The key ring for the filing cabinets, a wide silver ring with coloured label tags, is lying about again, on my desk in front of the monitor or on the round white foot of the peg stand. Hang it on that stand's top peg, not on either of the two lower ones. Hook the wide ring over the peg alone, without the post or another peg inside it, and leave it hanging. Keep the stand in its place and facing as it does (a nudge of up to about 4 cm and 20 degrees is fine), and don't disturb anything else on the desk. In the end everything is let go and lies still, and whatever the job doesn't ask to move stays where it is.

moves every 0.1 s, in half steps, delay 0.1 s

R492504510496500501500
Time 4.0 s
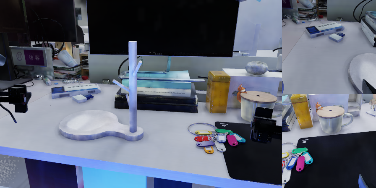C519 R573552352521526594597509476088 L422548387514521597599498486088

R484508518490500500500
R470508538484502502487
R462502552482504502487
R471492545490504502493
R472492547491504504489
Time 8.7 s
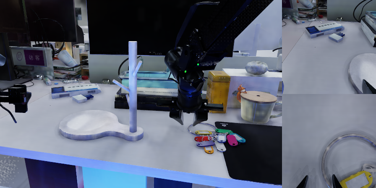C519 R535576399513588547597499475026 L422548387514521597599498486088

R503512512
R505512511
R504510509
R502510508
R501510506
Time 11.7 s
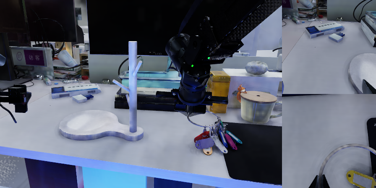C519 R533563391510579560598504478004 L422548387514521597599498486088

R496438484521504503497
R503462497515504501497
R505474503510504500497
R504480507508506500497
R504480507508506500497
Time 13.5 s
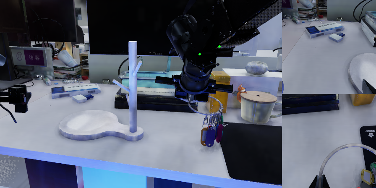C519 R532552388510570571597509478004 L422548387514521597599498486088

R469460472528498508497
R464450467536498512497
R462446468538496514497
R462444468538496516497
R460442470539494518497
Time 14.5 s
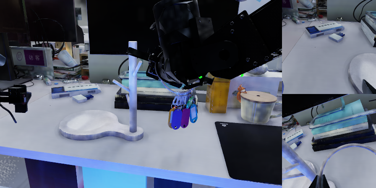C519 R510528376491523597592539500004 L422548387514521597599498486088

R416442492532488522497
R436452496524490517497
R454464498517490513497
R477484499510494506497
R485496497504496501497
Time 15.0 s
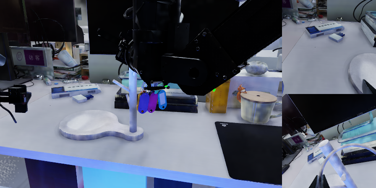C519 R497518375483502599586549514004 L422548387514521597599498486088

R491500498
R491502498
R491502498
R491502498
R491502498
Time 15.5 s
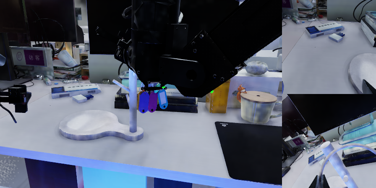C519 R496517375484501599586550514004 L422548387514521597599498486088

R494502499
R496500499
hold
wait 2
R497508505
R494516508
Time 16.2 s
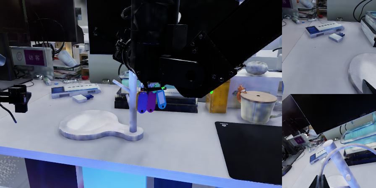C519 R495518375482501598586549515004 L422548387514521597599498486088

R489528515
R486536520
R484540522
R486536522
R493518514
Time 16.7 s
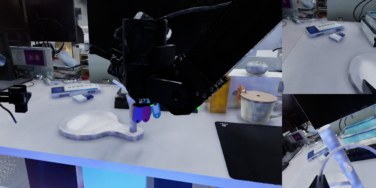C519 R492526379482502598586548515004 L422548387514521597599498486088

R496514511
R496516509
R498520509
R499516506
R501512506
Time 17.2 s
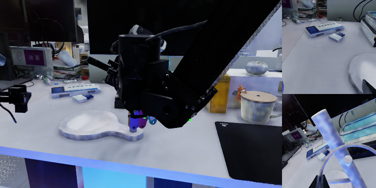C519 R490531381482501598586549515004 L422548387514521597599498486088

R501516504
R501516504
R503516503
R503516503
R503510503
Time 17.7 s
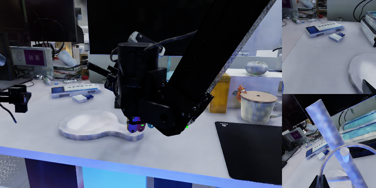C519 R490534382482501598586549515004 L422548387514521597599498486088

R502506502
R504502499
R504502499
R504504499
R504504499
hold
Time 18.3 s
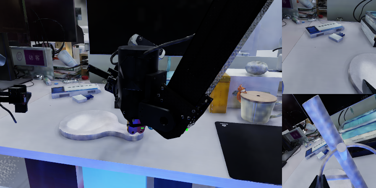C519 R490535382482501598586549515004 L422548387514521597599498486088

hold
hold
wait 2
R500500500500500500517
R500500502500500500517
R500500502500500500513
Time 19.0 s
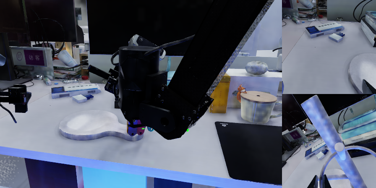C519 R490535382482501598586549515012 L422548387514521597599498486088

hold
hold
hold
hold
R500502490
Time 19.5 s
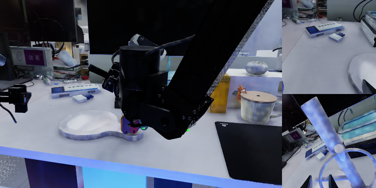C519 R490535382482500598585550515019 L422548387514521597599498486088

R502502481
R509500465500500500506
R513494458500502500506
R513488456500502502516
R512484462500502502514
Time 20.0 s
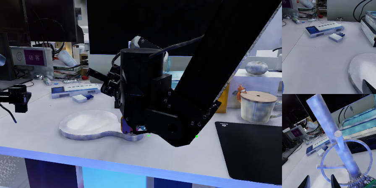C519 R491535376481501598586549516027 L422548387514521597599498486088

R511488469500502500508
R511492475
R508496482
R509496486500502498508
R507496486500502498508
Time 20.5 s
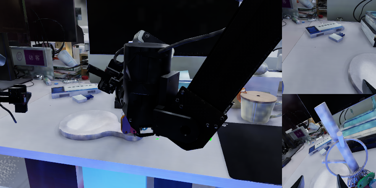C519 R492532369480501598585550517038 L422548387514521597599498486088

R507496484500502500505
R507496484
R507496486
R506498492
R505502497
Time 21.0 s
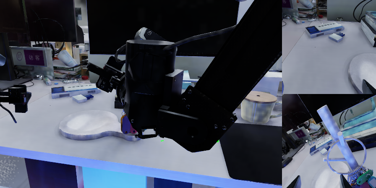C519 R493531366480500598585550517044 L422548387514521597599498486088

R504502499
R504502499
R504502499
hold
hold
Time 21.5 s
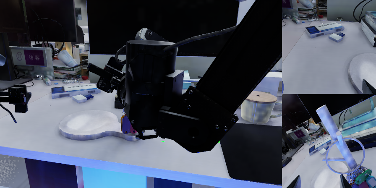C519 R493531366481500598585550516044 L422548387514521597599498486088

hold
hold
hold
hold
hold
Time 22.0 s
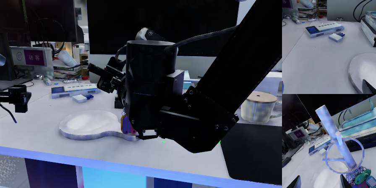C519 R493531366481501598585550516044 L422548387514521597599498486088

hold
hold
hold
hold
hold
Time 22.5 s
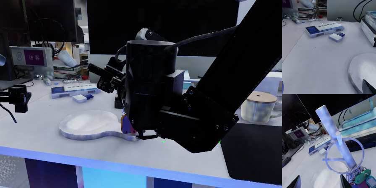C519 R493531366481501598585549516044 L422548387514521597599498486088

hold
hold
hold
hold
hold
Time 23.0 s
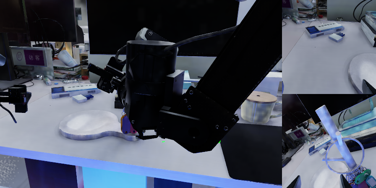C519 R493531366481501598585549516044 L422548387514521597599498486088

done
